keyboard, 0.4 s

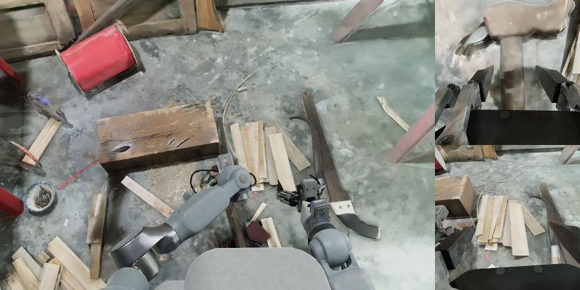R 247 1194 375, -15 57 81, 98 0 18, 101. L 32 1407 413, -9 97 24, 96 2 28, 60. Camera 1441, 1 93 37, 100 -1 0

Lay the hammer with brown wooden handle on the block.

L> a1 f13 w1 x41
